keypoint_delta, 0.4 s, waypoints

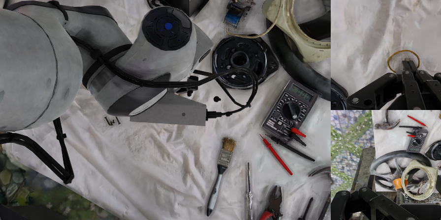R 299 500 -47, 20 90 40, -89 0 45, 88. L 3 866 219, 1 100 -1, -100 1 6, 4. Camera 886, 0 98 20, 100 0 0

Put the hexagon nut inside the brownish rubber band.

R500500500 L506500503503499500494500501
